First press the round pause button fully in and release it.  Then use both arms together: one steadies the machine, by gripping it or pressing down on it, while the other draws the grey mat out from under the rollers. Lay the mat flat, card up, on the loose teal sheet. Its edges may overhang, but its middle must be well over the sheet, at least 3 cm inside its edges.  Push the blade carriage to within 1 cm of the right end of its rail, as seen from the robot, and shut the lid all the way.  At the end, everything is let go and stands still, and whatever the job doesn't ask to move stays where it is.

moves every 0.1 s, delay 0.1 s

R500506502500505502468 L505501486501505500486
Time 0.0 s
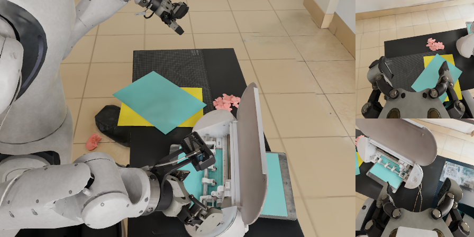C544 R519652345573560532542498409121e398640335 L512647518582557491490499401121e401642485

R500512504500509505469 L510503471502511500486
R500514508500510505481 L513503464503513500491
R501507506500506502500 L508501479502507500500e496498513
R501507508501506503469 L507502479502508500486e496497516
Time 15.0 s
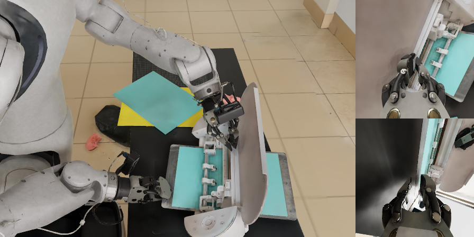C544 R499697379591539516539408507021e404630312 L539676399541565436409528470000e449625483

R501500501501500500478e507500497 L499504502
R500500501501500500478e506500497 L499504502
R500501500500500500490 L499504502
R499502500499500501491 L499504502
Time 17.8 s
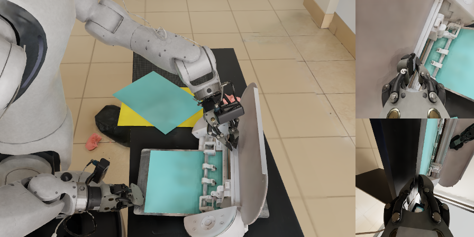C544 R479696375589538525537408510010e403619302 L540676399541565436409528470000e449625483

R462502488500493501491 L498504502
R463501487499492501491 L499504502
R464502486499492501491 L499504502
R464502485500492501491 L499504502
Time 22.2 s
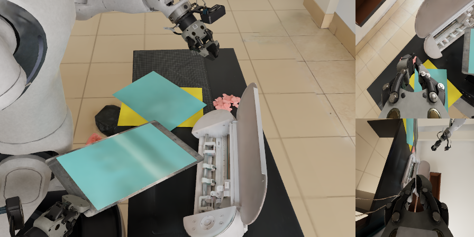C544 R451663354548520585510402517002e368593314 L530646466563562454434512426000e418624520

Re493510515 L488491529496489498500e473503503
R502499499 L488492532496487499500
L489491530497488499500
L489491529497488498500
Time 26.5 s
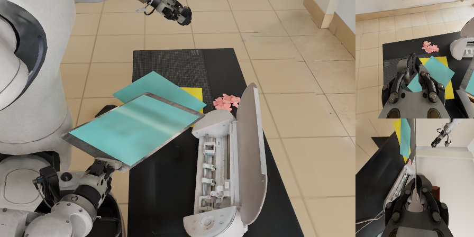C544 R467653375525522594507402521002e380604306 L513640511582557491490499400000e385623521

R508501521502497499498e516510493
R508506529502498500498
R510507535503498499498
R506503522502498499498
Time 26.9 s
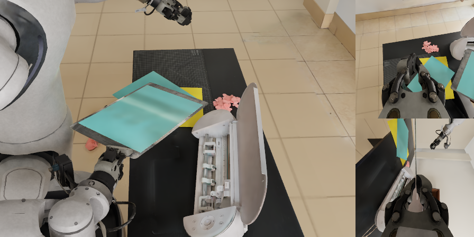C544 R471654386523519596505402518002e386610305 L513640511582557491490499400000e385623521

R504505521
R505511528501499500498
R505512535503499500498e521518501
R504506522e517508496
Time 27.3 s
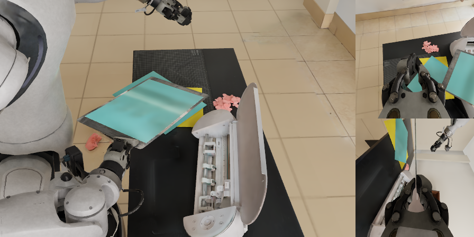C544 R473658396521518596505402517002e391617306 L513640511582557491490499400000e385623521

R500508521
R502513527501499499498
R502514533
R502508521e517509499
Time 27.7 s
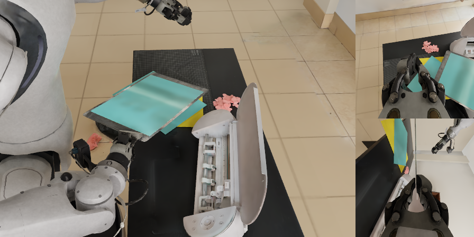C544 R474663407520516597504401516002e397623308 L513640511582557491490499400000e385623521

R501508521e520507497
R499515527501498499498
R499517533
R502509521e516509504
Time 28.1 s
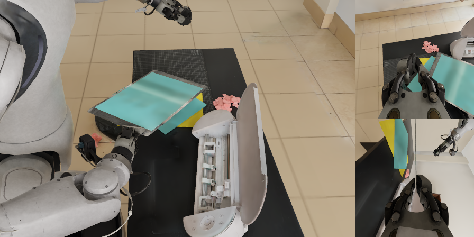C544 R474668417520515597503401515002e403628310 L513640511582557491490499400000e385623521

R501508521e519507501
R499516526
R499518532
R501509521e518508505
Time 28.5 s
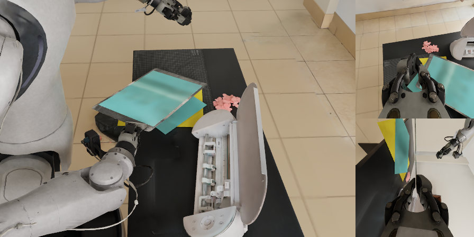C544 R475674427520515597503401515002e409633314 L513640511582557491490499400000e385623521

R501509521502500500498e522506502
R498516525
R498519531
R500509521e517507509
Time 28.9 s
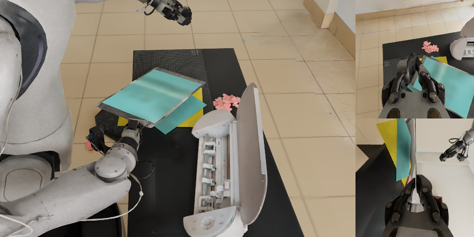C544 R475680436520514597503401514002e415637319 L513640511582557491490499400000e385623521

R501514514499501501498e521503502
R499524510495500501498
R498521508496499501498
R499516505493499501498e517499497
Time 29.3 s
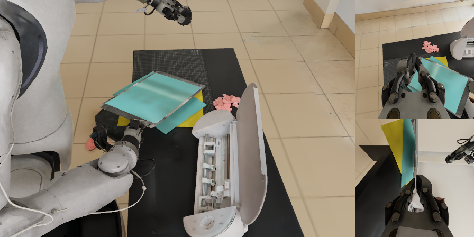C544 R475687442521517596505401516002e421640322 L513640511582557491490499400000e385623521

R499518500489500502498e521496491
R498516497489499501497
R498514497489499502496
R499512497489500502496
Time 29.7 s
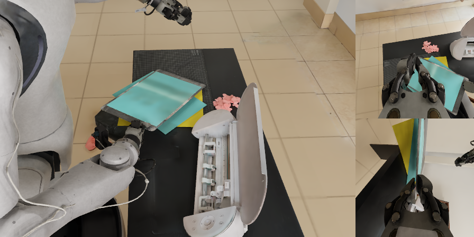C544 R475693443520530593507405529005e427639321 L513640511582557491490499400000e385623521

R499510497491500501495e520495492
R499509497493500501494e525493492
R499509496493498500493
R499506497496499500514
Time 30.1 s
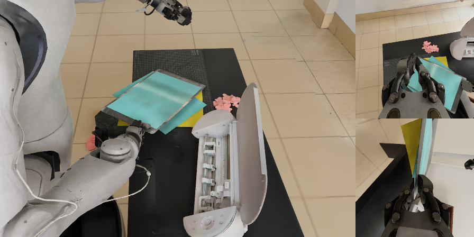C544 R475695443519540590509408539008e432638320 L513640511582557491490499400000e385623521

R499504497498500500510
R499503498499500500507
R499502498
R498501499
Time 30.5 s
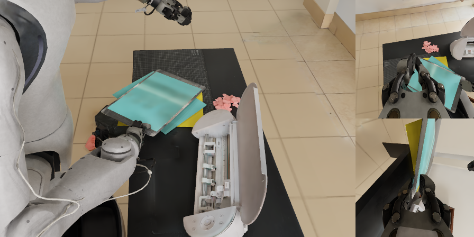C544 R475696443519542589509409541017e433638319 L513640511582557491490499400000e385623521

hold
R499500499494503502500
R500500499488506503500
R500496502488507504508e513499501
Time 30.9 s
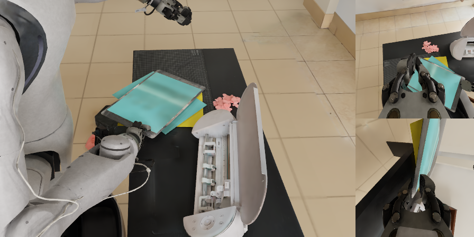C544 R475698441521550584512413548017e433638320 L513640511582557491490499400000e385623521

R500494503488507504508e517500504
R501495502487505503508
R502495504488506503505
R501494506489507504506
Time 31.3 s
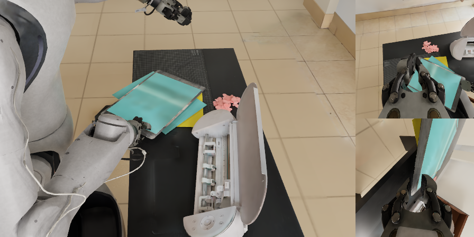C544 R475699440525567569523426564026e437639322 L513640511582557491490499400000e385623521

R501495505489507505500e504509522
R501496505489507506506e504509525
R503496505489506505505
R502495507495504503500
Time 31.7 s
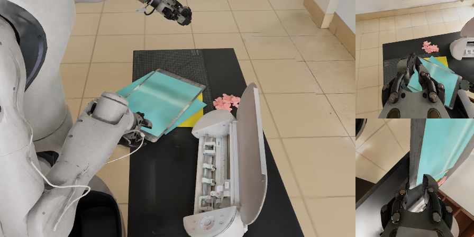C544 R476699440526581552535442573033e437642330 L513640511582557491490499400000e385623521

R502496506e511499505
Re507498500
R502500500
hold
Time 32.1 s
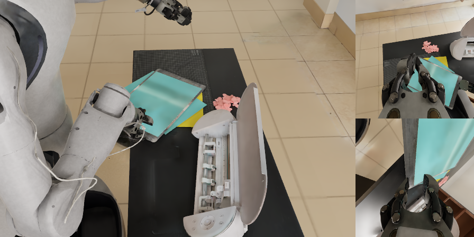C544 R476698442526583550538444574035e440643334 L513640511582557491490499400000e385623521

hold
hold
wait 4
R500485498
R500470496
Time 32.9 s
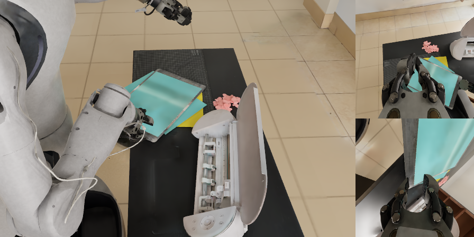C544 R476697441525583549538444574035e441642333 L513640511582557491490499400000e385623521

R502467497e534486491
R507469492500500498496e526486489
R512468487501502497500
R512471487502503497500
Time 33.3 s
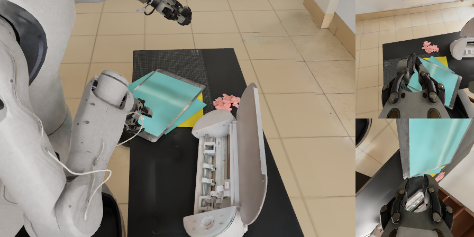C544 R477685439526583549539444573033e451638329 L513640511582557491490499400000e385623521

R514478482502505498485
R519482476503507498485e511482476
R522484473503509498491e514477472
R517490480500505497500
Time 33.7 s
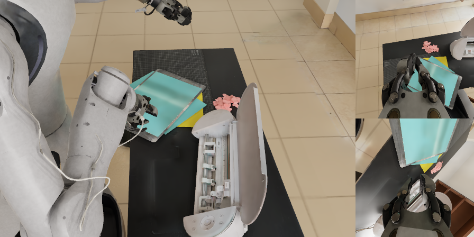C544 R483676431532580550544440567018e453633321 L513640511582557491490499400000e385623521

R516492482501506497489
R520491478503510497489
R523492473503511497495e503480478
R523496473503513497494e502482480
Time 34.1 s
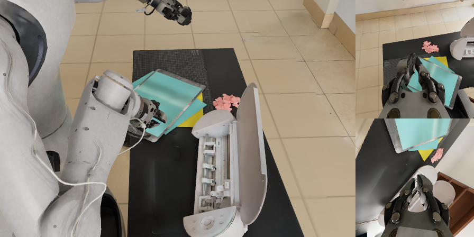C544 R491672423541577549549436559005e454628314 L513640511582557491490499400000e385623521

R527497471501515495495
R517499481501511497500
R515501483502512497500
R521502479502516496500
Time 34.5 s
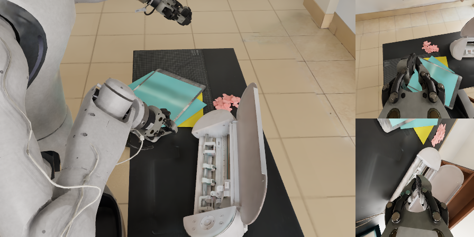C544 R500670413554573542556431547000e453623309 L513640511582557491490499400000e385623521

R523506477502518496500
R522507478502518496500
R520508480502518496500
R521507482502518496500
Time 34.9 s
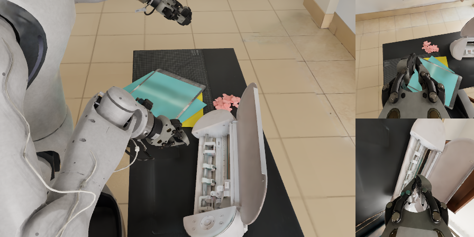C544 R511672403568567528561426529000e450625309 L513640511582557491490499400000e385623521

R520508482502518496500
R521508482502518496500
R522511482502517497500
R525513482502516496500e491515516
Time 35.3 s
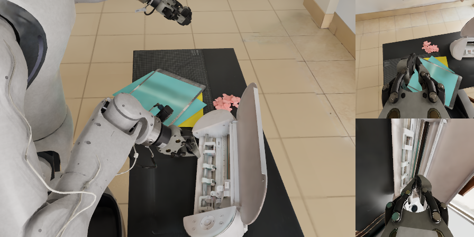C544 R520675394578562510561422510000e448629313 L513640511582557491490499400000e385623521

R516509489501510497500e490512512
R513514494501505500500
R519519493501504500500
R523522490500503499500
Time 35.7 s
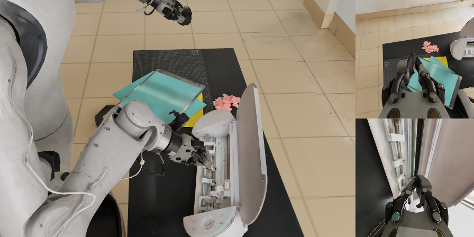C544 R528680390580559501559420501000e446633317 L513640511582557491490499400000e385623521

R523522492
R513513491 L511500490501504502500
R505503490 L521500479502508504500
R501500490 L527499475503510504500
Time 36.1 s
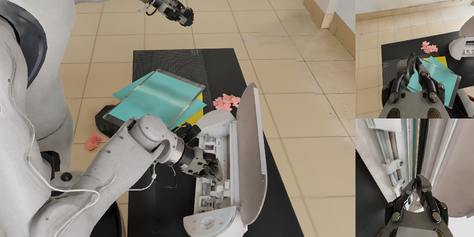C544 R535687386581559499559419500000e447633318 L516640508580559489487499401000e389623522

R499501492 L519499484502507503500
R498501492 L518499484502506503500
R499501490 L522500479503508504500
R499501487 L527499475503510504500
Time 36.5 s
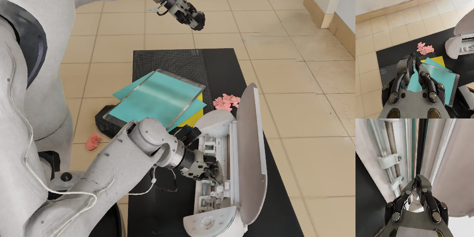C544 R534687383581559500559419500000e447632315 L524640500575563482476501403000e402622524

R499501489 L519499484502506502500
R499501489e493499495 L519499484501506502500
R499501488e493498494 L523501479502508504500
R499501486 L527499475502509505500
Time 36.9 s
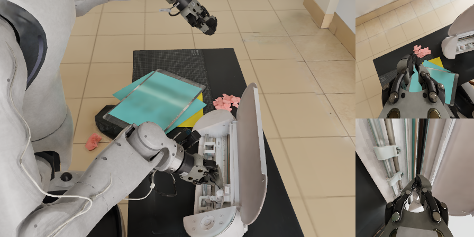C544 R534687380581559500559419500000e445631313 L533640492570567476465503406000e415622523

R500501489 L518498483502506503500
R500501489 L519498483502506502500
R499500488 L523501479502508504500
R499500486 L527500475502509504500
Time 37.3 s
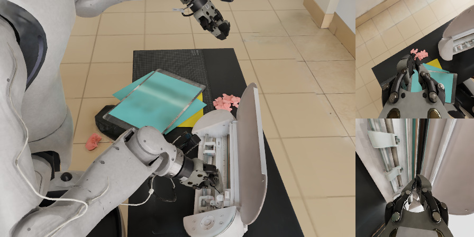C544 R534687377581559500559419500000e444629310 L542640483563572470455503411000e429620519

R500500490 L518499484502506503500
R501501493 L517499483502506503500
R501501493 L522500479502508504500
R501501493 L526499474502509505500
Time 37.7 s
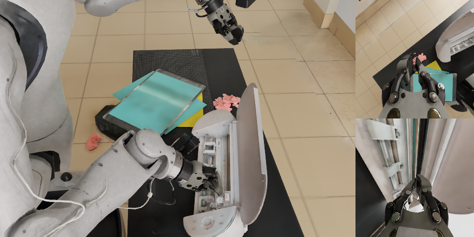C544 R533687375581559501559419500000e444628309 L550640475556575466445503417000e441616513

R501501493 L518499484502506503500e525481491
R496495498499500500500 L518499484502506503500e524479490
R490490503500498499500 L522502482503508504500
R486488509500496499500 L526499475502509504500
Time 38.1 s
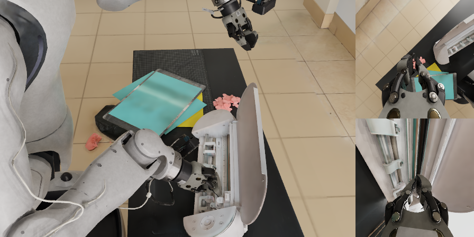C544 R532686375581559501559419500000e443627308 L558640467548579462436502423000e453608507

R488493507500497500500 L518499483502505503500
R486493504500493500500 L515501482502504503500
R482491501500489499500 L516504475502506503500
R480490499499488498500 L517504468502507504500
